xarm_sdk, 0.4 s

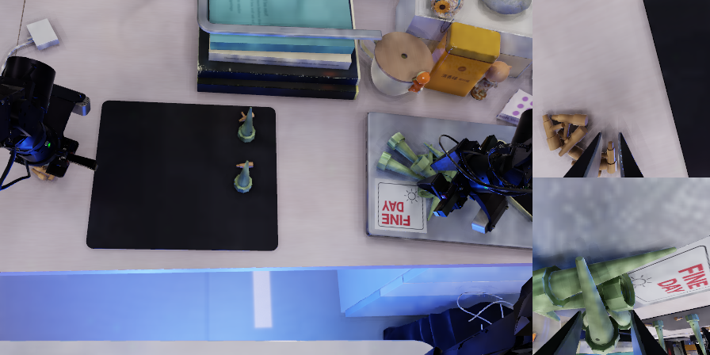R 341 -359 58, 31 41 -86, -77 64 2, 40. L 362 245 13, 16 -6 -99, -32 -95 0, 14. Camera 1 4 849, 38 -11 -92, -1 -99 11
right.set_servo_cartesian([341.3, -358.6, 58.4, 178.4, 30.6, -130.4])
right.set_gripper_position(390)
left.set_servo_cartesian([361.9, 245.4, 12.5, 179.9, -9.9, -18.5])
left.set_gripper_position(137)

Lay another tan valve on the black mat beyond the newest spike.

right.set_servo_cartesian([342.9, -358.2, 59.2, 178.9, 31.6, -130.0])
right.set_gripper_position(48)
left.set_servo_cartesian([362.3, 244.4, 8.6, 179.9, -9.9, -18.5])
left.set_gripper_position(0)
